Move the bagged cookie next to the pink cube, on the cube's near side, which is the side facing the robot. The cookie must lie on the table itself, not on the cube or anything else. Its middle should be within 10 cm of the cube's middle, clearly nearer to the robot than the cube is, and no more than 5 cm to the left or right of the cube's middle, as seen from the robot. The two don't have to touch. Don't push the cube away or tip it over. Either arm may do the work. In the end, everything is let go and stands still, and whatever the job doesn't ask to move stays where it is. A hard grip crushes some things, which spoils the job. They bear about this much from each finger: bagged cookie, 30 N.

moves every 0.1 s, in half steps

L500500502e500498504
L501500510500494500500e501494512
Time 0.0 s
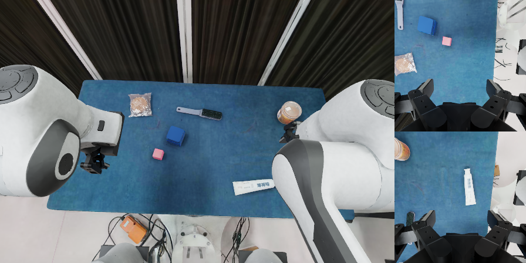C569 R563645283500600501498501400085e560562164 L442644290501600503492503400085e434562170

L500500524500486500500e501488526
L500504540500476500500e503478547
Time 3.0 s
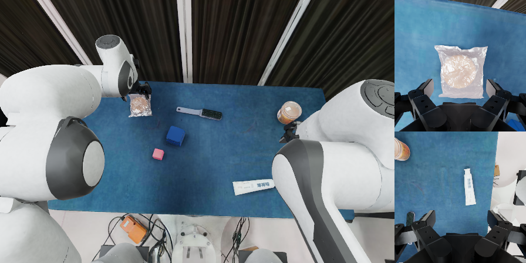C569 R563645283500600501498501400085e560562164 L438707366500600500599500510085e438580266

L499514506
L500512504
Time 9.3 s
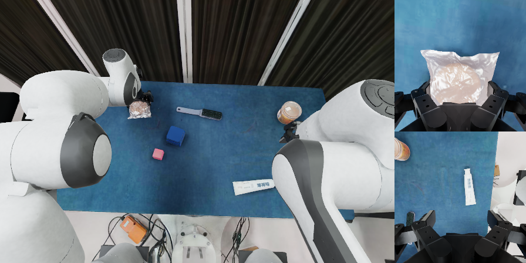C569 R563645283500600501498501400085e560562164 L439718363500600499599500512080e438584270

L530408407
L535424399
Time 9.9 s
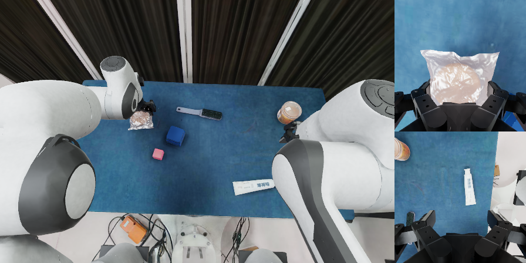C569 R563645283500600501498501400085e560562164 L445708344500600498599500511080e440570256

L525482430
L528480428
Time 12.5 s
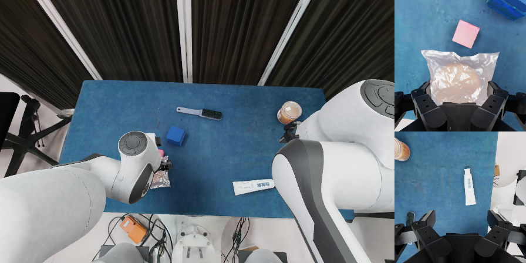C569 R563645283500600501498501400085e560562164 L463709287499600498599501512080e443555223

L514496497
L514496499
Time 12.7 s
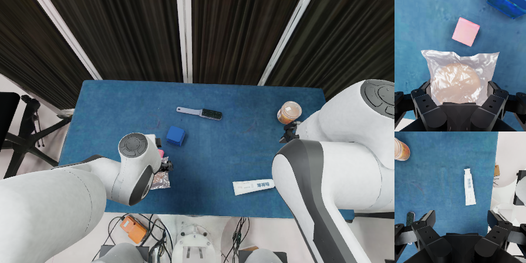C569 R563645283500600501498501400085e560562164 L463709286499600498599501512080e443555223

L512494503
L512492505
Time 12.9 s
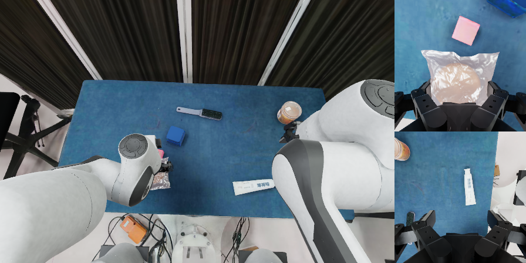C569 R563645283500600501498501400085e560562164 L463710286499600498599501512080e443555223

L511492507
L511492507
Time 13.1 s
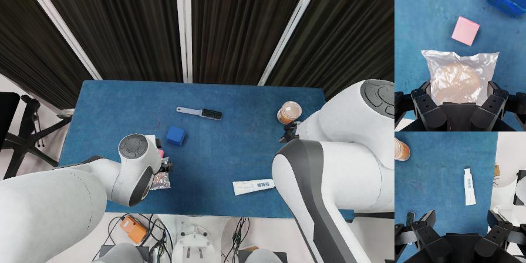C569 R563645283500600501498501400085e560562164 L464710286500600499599501512080e443555223

L512492505
L508492505
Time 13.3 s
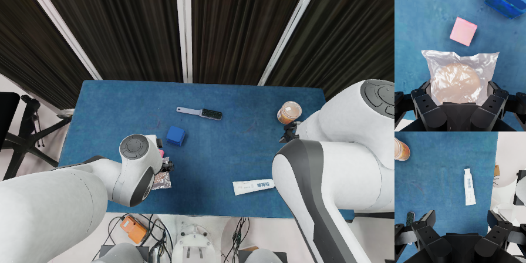C569 R563645283500600501498501400085e560562164 L465709286500600500599500512080e443555223

L504494504
L502494504
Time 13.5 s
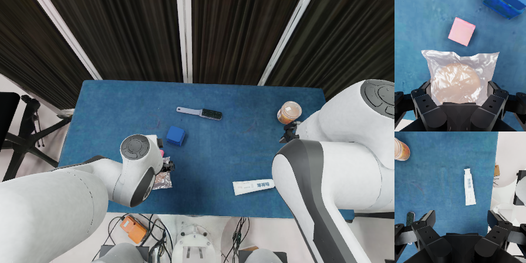C569 R563645283500600501498501400085e560562164 L465709286500600500599500512080e443555223

L500496504
hold
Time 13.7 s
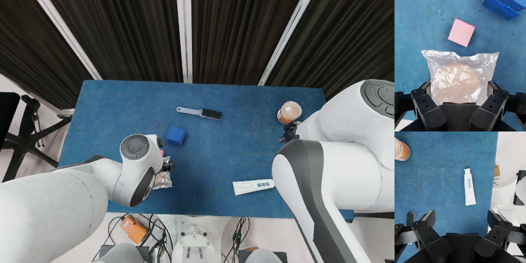C569 R563645283500600501498501400085e560562164 L465709286500600500599500512080e443555223

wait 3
L498516500
L496532500
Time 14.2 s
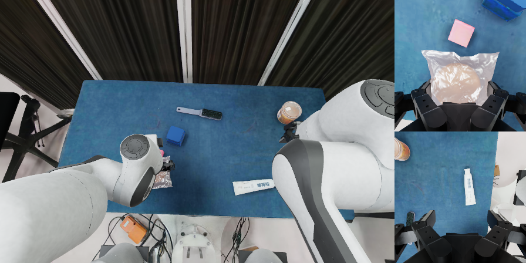C569 R563645283500600501498501400085e560562164 L465709287500600501599500512080e443555223

L496534502
L496546500
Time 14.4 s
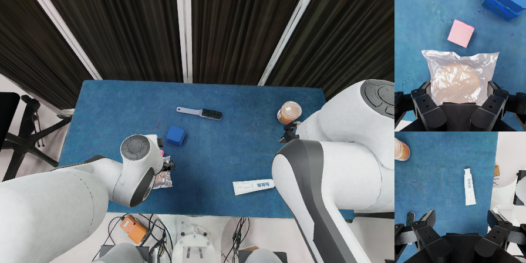C569 R563645283500600501498501400085e560562164 L465709287500600501599500512080e443556224

L496554500
L494556501
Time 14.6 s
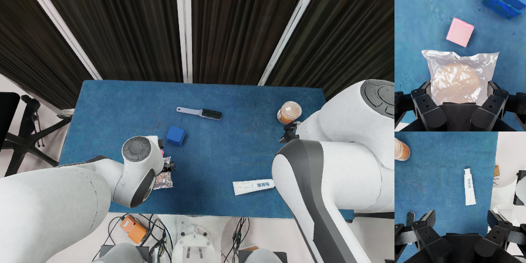C569 R563645283500600501498501400085e560562164 L466711286500600501599500512080e444556226

L492554501
L491544505
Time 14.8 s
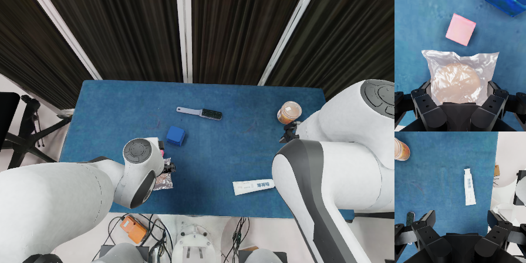C569 R563645283500600501498501400085e560562164 L465714286500600501599500512080e444557229

L493540507
L495538510
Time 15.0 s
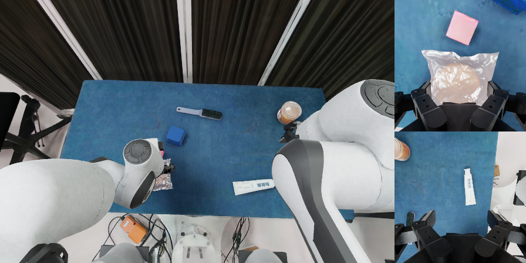C569 R563645283500600501498501400085e560562164 L465715286500600501599500512080e445558231

L497538510
L497538510
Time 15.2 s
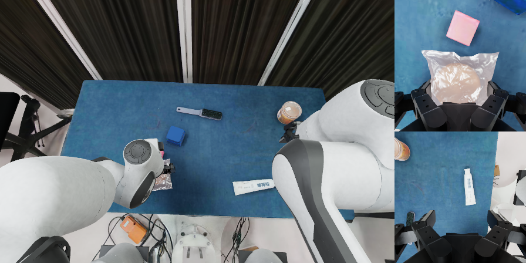C569 R563645283500600501498501400085e560562164 L465716286500600501599500512080e445558232

L499538508
L499534508
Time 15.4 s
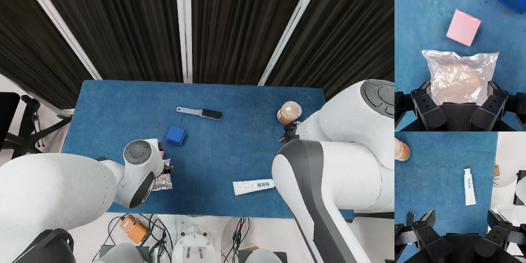C569 R563645283500600501498501400085e560562164 L465717286500600501599500512080e445559234

L501530508
L501526508
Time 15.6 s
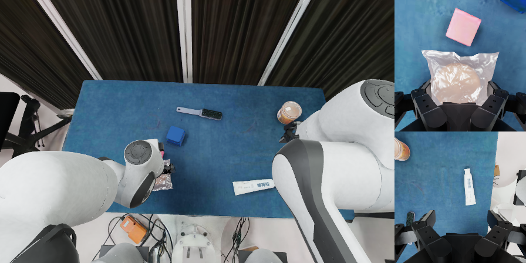C569 R563645283500600501498501400085e560562164 L465718286500600501599500512080e445559235

L499522508
L499522508
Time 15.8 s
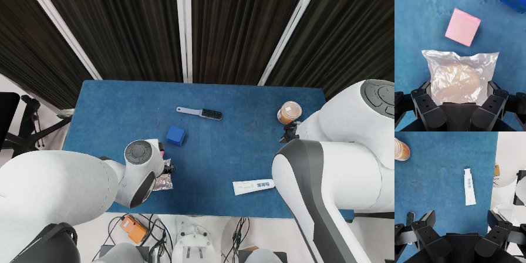C569 R563645283500600501498501400085e560562164 L465718286500600501599500512080e445559235

L499522506
L499520506
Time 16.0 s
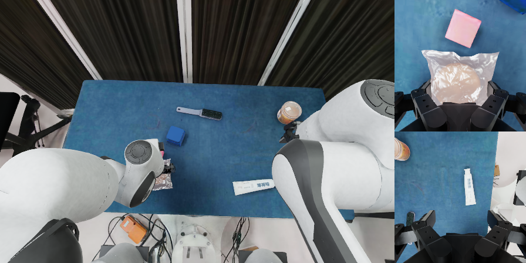C569 R563645283500600501498501400085e560562164 L465719286500600501599500512080e446560236

L500516504
L500510502
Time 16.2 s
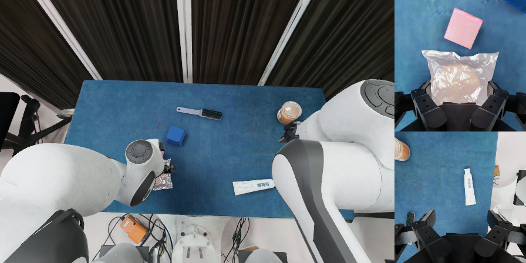C569 R563645283500600501498501400085e560562164 L465721287500600500599500512080e446561238

hold
hold
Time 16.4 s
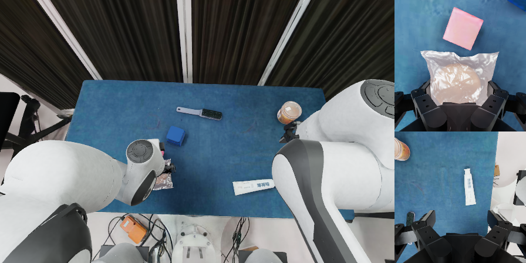C569 R563645283500600501498501400085e560562164 L465722287500600500599500512080e446561240

L500494500
L500494498
L500494498
L500494498
L498494498
L498494498
L498494498
L498494498
L498494498500500500505
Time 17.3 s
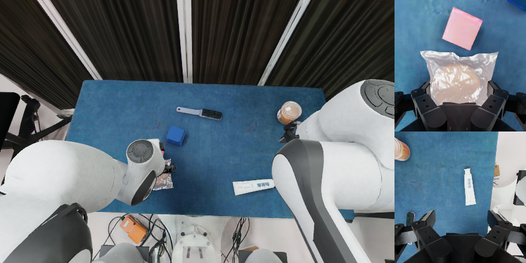C569 R563645283500600501498501400085e560562164 L465722287500600500599500512080e446561240

L498494498500500500505
L498494498500500500505
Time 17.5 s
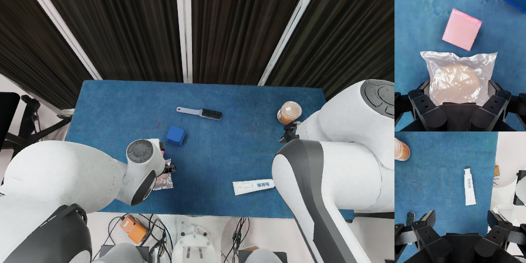C569 R563645283500600501498501400085e560562164 L465721287500600500599500512085e446561239

L498496496
L497498494
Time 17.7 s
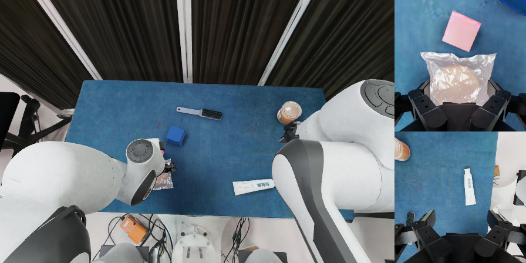C569 R563645283500600501498501400085e560562164 L465721287500600501599500512085e446561239

L497500494
L498500496
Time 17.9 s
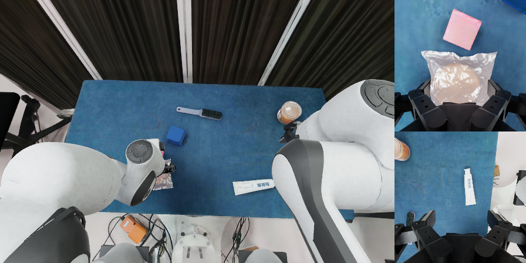C569 R563645283500600501498501400085e560562164 L465721287500600501599500512085e446561239

hold
hold
hold
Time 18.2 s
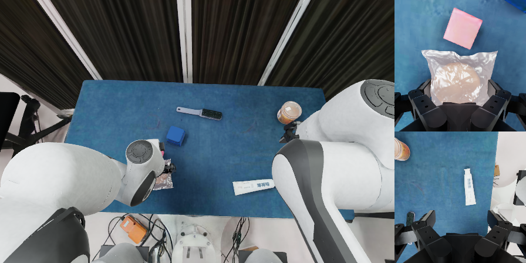C569 R563645283500600501498501400085e560562164 L465721287500600500599500512085e446561239

L498494498
L498486496
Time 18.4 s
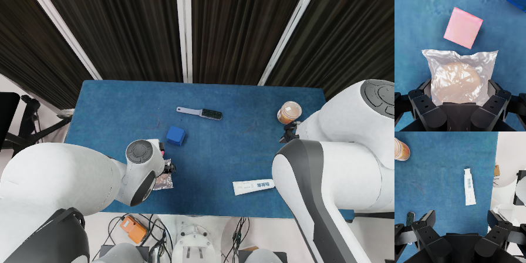C569 R563645283500600501498501400085e560562164 L465721287499600500599501512085e446560238

L497476492
L495466489
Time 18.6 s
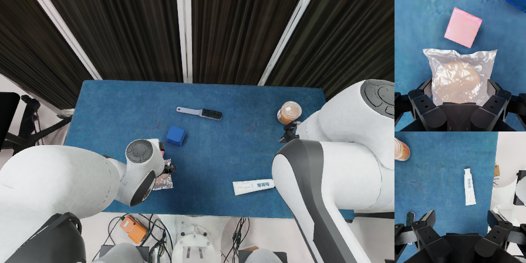C569 R563645283500600501498501400085e560562164 L464719286499600500599501512085e446560236

L495450489
L497438492
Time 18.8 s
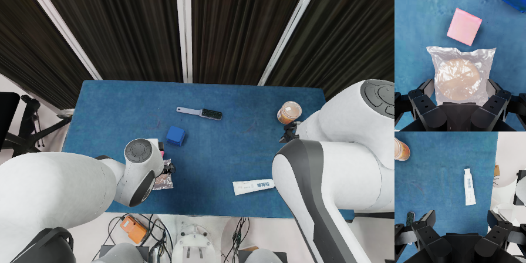C569 R563645283500600501498501400085e560562164 L464716285499600499599501512085e444558232

L497418494
L498402496
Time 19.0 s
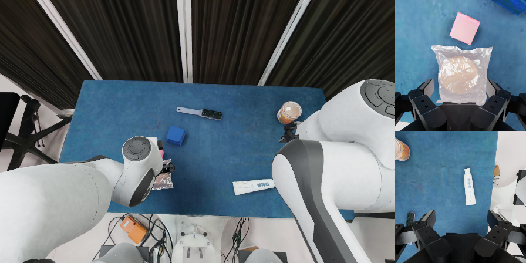C569 R563645283500600501498501400085e560562164 L464711285498600499599502512085e443556225

L498404496
L500412496
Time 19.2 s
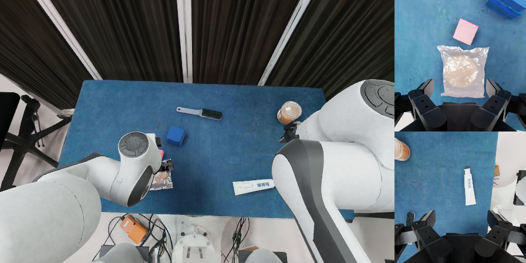C569 R563645283500600501498501400085e560562164 L463704286498600499599502512085e441554216

L505442494
L507472493
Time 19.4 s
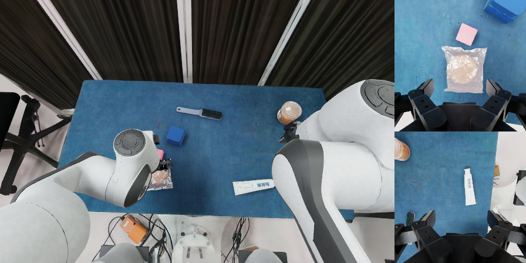C569 R563645283500600501498501400085e560562164 L463698286498600500599502513085e440553208

L509494493
L511506493
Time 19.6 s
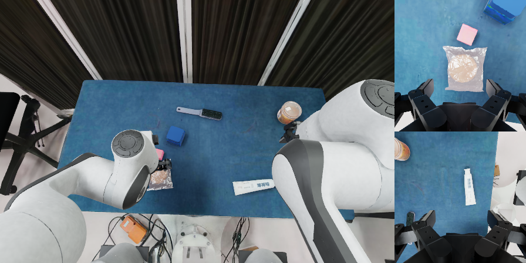C569 R563645283500600501498501400085e560562164 L462697285498600501599502513085e439553206

L513508495499502494500
L514506499499502494500
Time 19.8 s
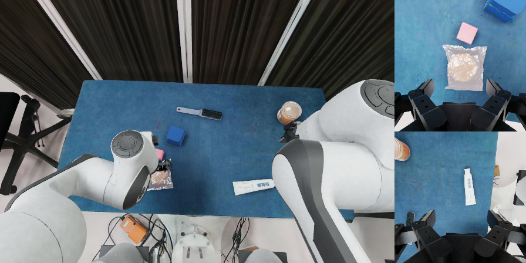C569 R563645283500600501498501400085e560562164 L463698285499600500599501512085e439553206

L512506501
L510504503
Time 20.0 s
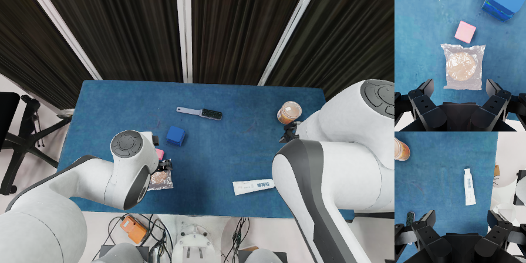C569 R563645283500600501498501400085e560562164 L463698284500600500599500512085e439553206

L506504503
L504504504
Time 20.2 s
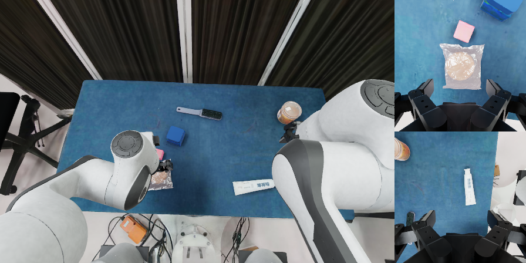C569 R563645283500600501498501400085e560562164 L464698284500600500599500512085e439553206

L502504504
L500506504
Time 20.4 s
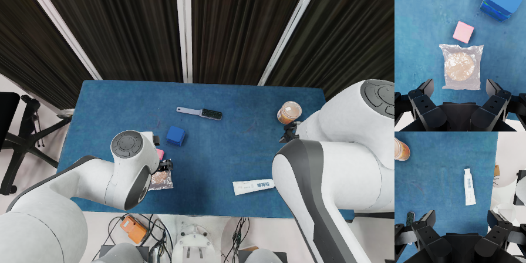C569 R563645283500600501498501400085e560562164 L464698285500600500599500512085e439553206

L500506502
L500506502
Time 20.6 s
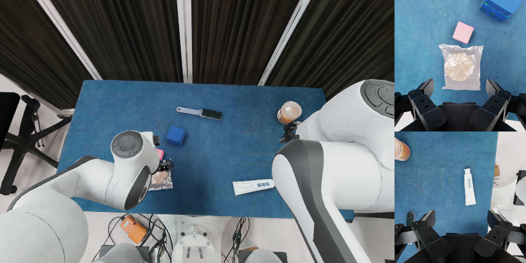C569 R563645283500600501498501400085e560562164 L464698285500600501599500512085e439553207

hold
hold
